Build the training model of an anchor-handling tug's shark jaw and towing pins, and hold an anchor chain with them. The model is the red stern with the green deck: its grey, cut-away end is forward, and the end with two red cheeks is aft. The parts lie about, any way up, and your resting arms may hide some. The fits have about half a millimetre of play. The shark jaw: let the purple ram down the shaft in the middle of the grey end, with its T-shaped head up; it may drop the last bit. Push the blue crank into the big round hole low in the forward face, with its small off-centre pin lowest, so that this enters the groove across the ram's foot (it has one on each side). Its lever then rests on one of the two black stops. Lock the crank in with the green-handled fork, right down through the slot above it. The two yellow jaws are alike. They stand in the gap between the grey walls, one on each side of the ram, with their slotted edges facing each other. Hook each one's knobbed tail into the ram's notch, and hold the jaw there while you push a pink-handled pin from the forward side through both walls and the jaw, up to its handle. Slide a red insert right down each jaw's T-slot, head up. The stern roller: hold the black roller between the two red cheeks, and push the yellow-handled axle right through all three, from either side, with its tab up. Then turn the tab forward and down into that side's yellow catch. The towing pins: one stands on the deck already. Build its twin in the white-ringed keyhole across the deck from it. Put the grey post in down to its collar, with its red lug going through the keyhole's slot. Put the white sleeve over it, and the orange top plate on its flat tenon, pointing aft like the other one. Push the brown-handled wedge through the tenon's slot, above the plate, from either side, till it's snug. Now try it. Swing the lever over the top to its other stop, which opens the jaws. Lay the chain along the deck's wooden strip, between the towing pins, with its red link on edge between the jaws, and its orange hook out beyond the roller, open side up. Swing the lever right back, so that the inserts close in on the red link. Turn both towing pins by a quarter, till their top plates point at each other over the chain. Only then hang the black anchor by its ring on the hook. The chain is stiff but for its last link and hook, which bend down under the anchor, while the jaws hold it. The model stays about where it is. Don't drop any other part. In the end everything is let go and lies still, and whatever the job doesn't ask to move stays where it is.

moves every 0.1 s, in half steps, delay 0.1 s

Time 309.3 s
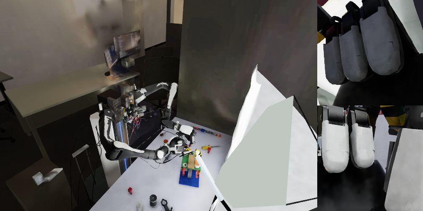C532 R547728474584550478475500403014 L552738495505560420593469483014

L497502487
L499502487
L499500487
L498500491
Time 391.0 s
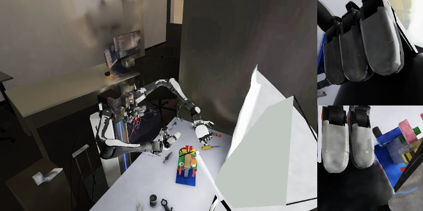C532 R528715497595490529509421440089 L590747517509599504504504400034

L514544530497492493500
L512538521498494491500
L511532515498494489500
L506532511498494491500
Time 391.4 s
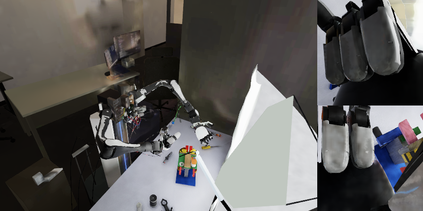C532 R528715497595490529509421440089 L594753522520598504507502400034

L504526509497496493500
L503522507499496496500
L503516505
L502514502499498496500
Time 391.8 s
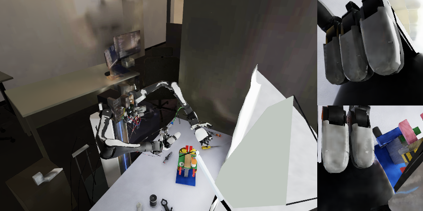C532 R528715497595490529509421440089 L596758524525597504510501400034

L505514503498498491500
L502518502497496493500
L500518502499496494500
L498512500
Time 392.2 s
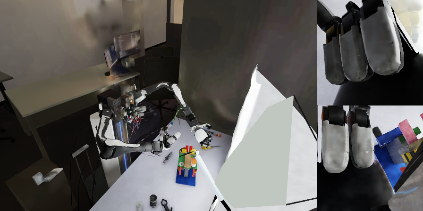C532 R528715497595490529509421440089 L597760525531595504511500401034

L496506499
hold
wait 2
L504516499
L506530499
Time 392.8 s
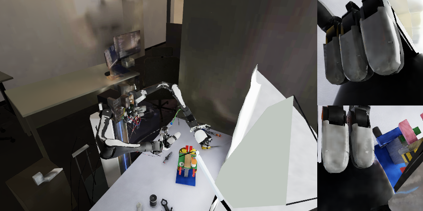C532 R528715497595490529509421440089 L597761525532595504512500401034

L504536499
L501524496
L501520496
L500518498
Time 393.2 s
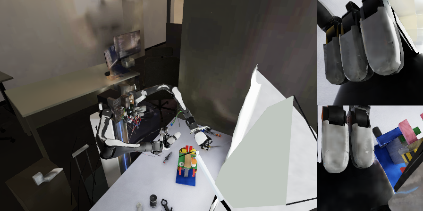C532 R528715497595490529509421440089 L598766525532595504512500401034

L502518500
L500518498
L500514498
L502514500
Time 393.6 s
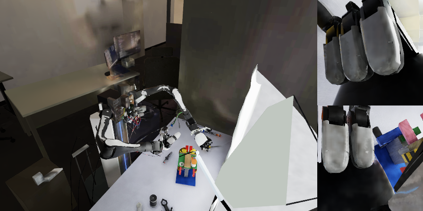C532 R528715497595490529509421440089 L598769525532595504512500401034

L502514500
L502512500
L500508498500500502468
L498506498500500502468
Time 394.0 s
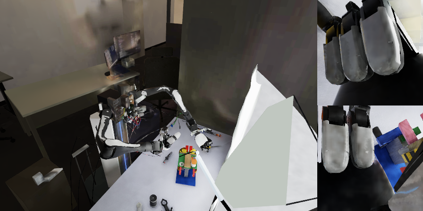C532 R528715497595490529509421440089 L599771525532595503512500401027

L498504500500500502482
L498502500500500502488
L498502500500500500488
L498502500500500500488
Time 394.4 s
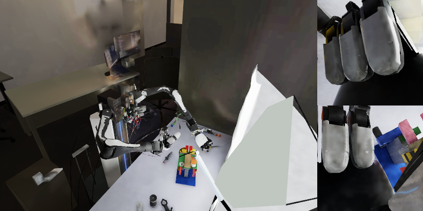C532 R528715497595490529509421440089 L599771525531595503512499401016

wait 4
L500486498500502500490
L502470498500504500490
L501460506500514498490
L501454513501524496490
L492456525501532496490
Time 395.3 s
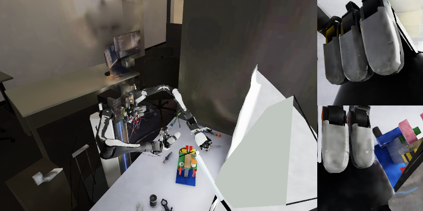C532 R528715497595490529509421440089 L597768525530595501505500400016

L483458533501536494490
L475464540499538494490
L471468541499538496490
L467482540500538498490
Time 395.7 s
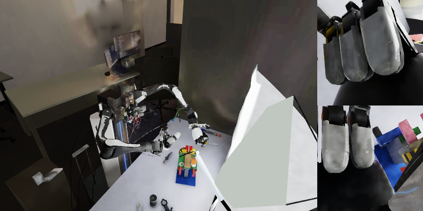C532 R528715497595490529509421440089 L591763531530595494481500402016

L468492532500536498490
L481496522500524498490
L486504515498522500490
L487510513498524500490
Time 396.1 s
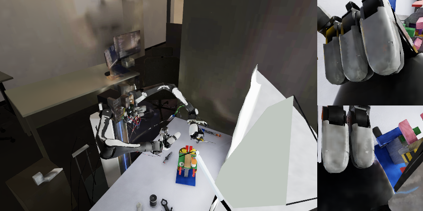C532 R528715497595490529509421440089 L586761536529595488461500408016

L489512512500520498490
L493512505500516498490
L498512502498514500490
L500510500498510500490
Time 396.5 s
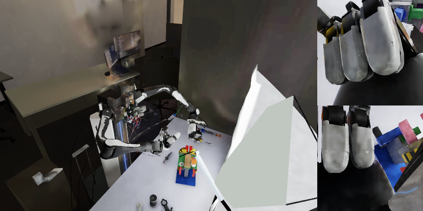C532 R528715497595490529509421440089 L584764538527595485450501413016

L502510500
L500510500
L502510500500500502490
L502508500
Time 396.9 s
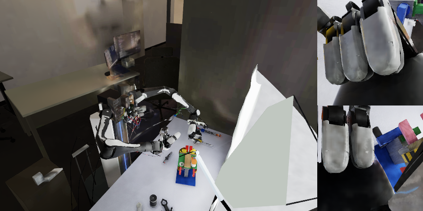C532 R528715497595490529509421440089 L584766539526595483447500415016

hold
hold
L502496500
L502496500
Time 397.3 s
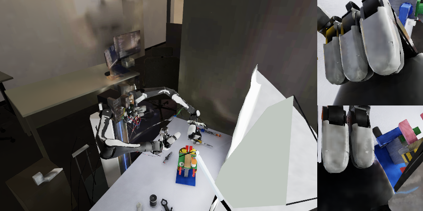C532 R528715497595490529509421440089 L583768539526595483447499416016

L504496499
L502496498
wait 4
L482490488500502498490
L464480476500504498490
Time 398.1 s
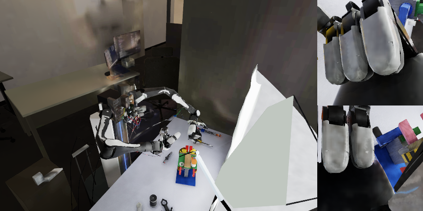C532 R528715497595490529509421440089 L583767539526595483446500416016

L446470468500508500490
L445468470502508500490
L451470473502506500490
L467478483
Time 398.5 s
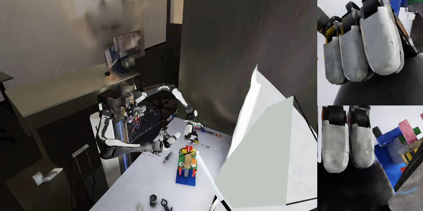C532 R528715497595490529509421440089 L575764534526595482443500418015

L474494488500504502490
L476508489500506502490
L476512487
L476512487500504500490
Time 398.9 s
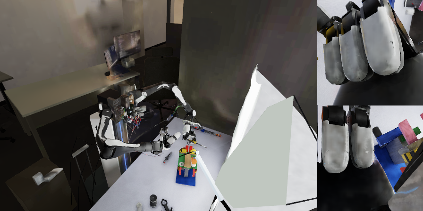C532 R528715497595490529509421440089 L570762531525595482441500419015

L478512489
L487508495
L494510499
L498514502
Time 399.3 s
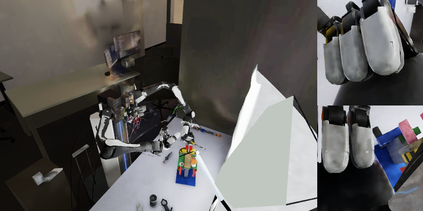C532 R528715497595490529509421440089 L567764529525595482440500420015

L498514502
L500514502
L498512500
L498510502
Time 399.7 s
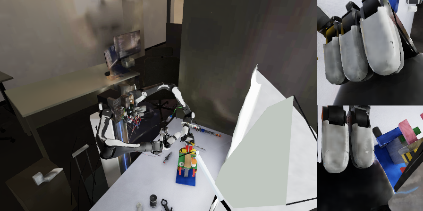C532 R528715497595490529509421440089 L567766529525595481440500420015

L498506502
hold
hold
hold
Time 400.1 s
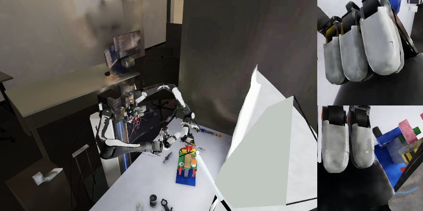C532 R528715497595490529509421440089 L566766529525595482440500420015

L498508502
L498514502502502502490
L498516502
L500514500
L498514500
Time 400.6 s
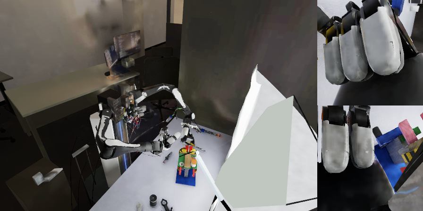C532 R528715497595490529509421440089 L567768529524595482439500420015

L496514499
L494514499
L496508499
L498504502
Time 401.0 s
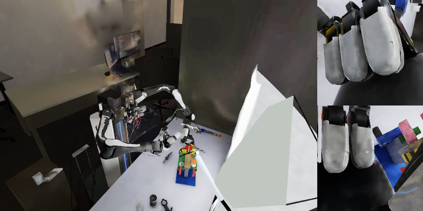C532 R528715497595490529509421440089 L566770529524595481439500421015

hold
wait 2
L500502502500500498522
L500502502500500498522
L498502500500500500516
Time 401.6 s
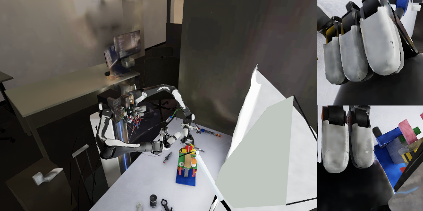C532 R528715497595490529509421440089 L566770529524595482439500421019

L500500500500500500510
L500500498500500500507
L500500498500500500506
L500500498500500500505
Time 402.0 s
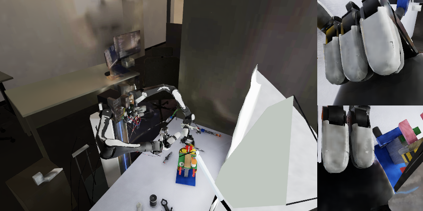C532 R528715497595490529509421440089 L566771529524595482439500421027

L500500500500500500505
L500492502
L499486504
L497480505
L496474507
L494468509
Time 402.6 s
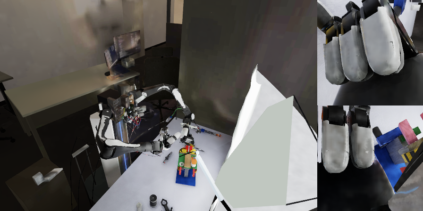C532 R528715497595490529509421440089 L566769530524595482439500421029

L492464510
L496474507
L501488504
L502496502
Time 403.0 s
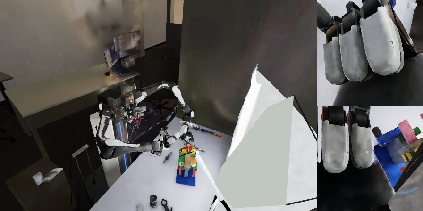C532 R528715497595490529509421440089 L564764531524595482439500421029

hold
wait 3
L498496502495500493500
L496492501490498488500
L487494505488498487500
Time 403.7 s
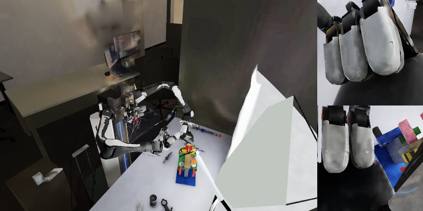C532 R528715497595490529509421440089 L565763531528594479439501421029

L484496507487496487500
L482498506488496489500
L484498507487496485500
L484498507484496480500
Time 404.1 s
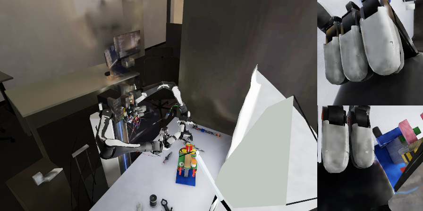C532 R528715497595490529509421440089 L563761532540587471440501420029

L489506506487496485500
L491510504488498489500
L496508501493498494500
L496508501
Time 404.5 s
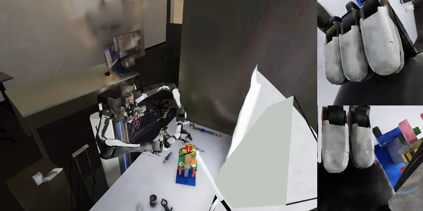C532 R528715497595490529509421440089 L562760532550579464441501419029

hold
hold
hold
L505516495
L508528492
